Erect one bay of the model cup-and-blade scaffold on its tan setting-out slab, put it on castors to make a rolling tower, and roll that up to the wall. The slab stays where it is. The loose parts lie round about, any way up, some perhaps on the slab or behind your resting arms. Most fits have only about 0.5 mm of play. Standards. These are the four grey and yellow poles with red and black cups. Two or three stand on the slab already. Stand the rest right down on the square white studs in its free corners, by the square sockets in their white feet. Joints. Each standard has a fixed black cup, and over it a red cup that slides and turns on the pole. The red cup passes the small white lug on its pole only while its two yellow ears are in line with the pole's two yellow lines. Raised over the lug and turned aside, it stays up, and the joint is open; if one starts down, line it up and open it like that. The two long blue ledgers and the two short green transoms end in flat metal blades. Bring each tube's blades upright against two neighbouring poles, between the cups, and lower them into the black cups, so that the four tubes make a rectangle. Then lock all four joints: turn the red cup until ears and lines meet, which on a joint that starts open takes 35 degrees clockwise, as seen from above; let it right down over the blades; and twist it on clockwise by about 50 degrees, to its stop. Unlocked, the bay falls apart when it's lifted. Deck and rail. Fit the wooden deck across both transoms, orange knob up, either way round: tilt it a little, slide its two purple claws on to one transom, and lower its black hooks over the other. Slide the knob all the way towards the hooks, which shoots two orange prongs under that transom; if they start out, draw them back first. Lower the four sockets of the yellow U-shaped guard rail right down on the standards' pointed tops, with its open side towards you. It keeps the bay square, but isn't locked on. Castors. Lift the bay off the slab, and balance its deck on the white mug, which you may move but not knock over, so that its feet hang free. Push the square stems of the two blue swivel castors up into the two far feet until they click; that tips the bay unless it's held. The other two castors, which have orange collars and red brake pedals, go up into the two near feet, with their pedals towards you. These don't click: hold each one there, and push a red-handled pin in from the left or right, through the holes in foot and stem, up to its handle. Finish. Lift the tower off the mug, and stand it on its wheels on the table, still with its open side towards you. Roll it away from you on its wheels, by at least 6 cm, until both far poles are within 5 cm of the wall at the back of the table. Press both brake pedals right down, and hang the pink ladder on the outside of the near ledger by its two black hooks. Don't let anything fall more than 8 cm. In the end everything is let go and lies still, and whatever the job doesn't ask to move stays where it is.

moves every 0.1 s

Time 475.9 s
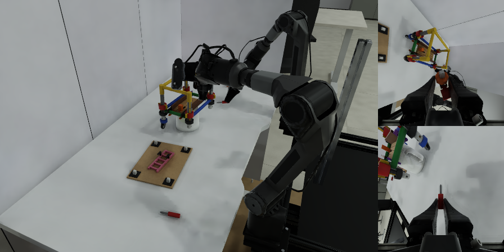C533 R542653532447569451501558581011 L509593462494548587508413549029

R501497494 L481492542507498517490
R500498495 L483492540507498516490
R500499497 L485493541507497517490
L487493543506496518490
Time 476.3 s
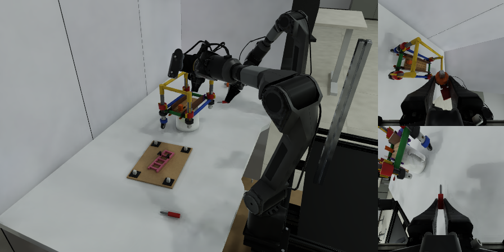C533 R542653531446568450500559580011 L505591475485541590524413543029

L489495539505496516490
L491496540505496517490
L493497542504495519490
L495498536504495517490
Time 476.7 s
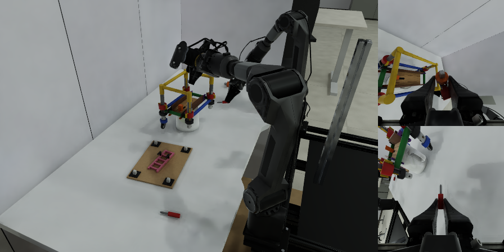C533 R542653531446568450500560580011 L504590487477534591537416540029

L498498536503494518490
L501499538503494521490
L501500531502494517490
L505501531501493518490
